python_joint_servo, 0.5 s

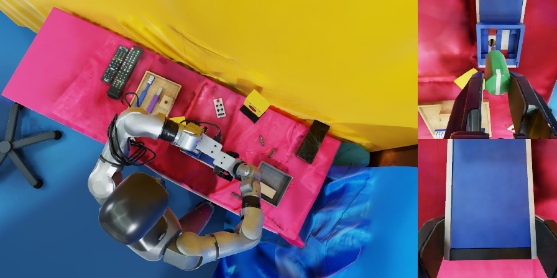R joints -66 -47 72 22 26 0 56, 265 -70 17, -11 57 -81, 99 16 -2, 66. L joints -125 33 -105 2 -89 69 -23, 256 43 126, -1 1 -100, -99 -16 1, 20. Camera 184 -74 1131, 11 8 -99, 62 -78 0
right.servo_j([-1.145, -0.825, 1.260, 0.386, 0.455, -0.004, 0.976])
right.gripper.move(0.066)
left.servo_j([-2.177, 0.573, -1.824, 0.030, -1.547, 1.203, -0.409])
left.gripper.move(0.020)

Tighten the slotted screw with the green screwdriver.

right.gripper.move(0.026)
left.servo_j([-2.141, 0.570, -1.833, 0.031, -1.544, 1.186, -0.377])
left.gripper.move(0.000)
